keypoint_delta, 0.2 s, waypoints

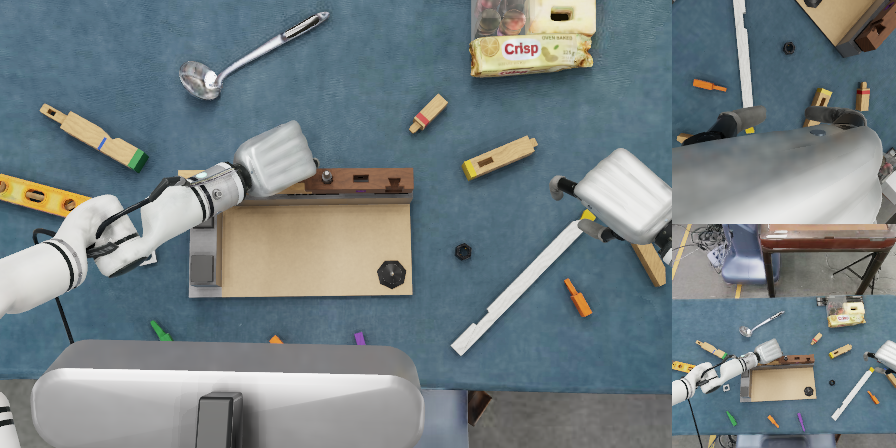R 311 919 161, -28 96 -1, -67 -19 72, 40, tips 3 96 122, -9 130 148, -17 78 93, -35 75 87, -51 83 81. L -76 1025 236, 2 100 1, 90 -2 43, 0, tips -4 93 108, 18 101 142, 18 80 75, 34 84 73, 51 87 68. Camera 1136, 0 99 15, 100 0 0

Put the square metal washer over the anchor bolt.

R499499500506501496499500505t500501499i500499500m500500500 L498482500502500501502500501t500500500i500500500l500500500
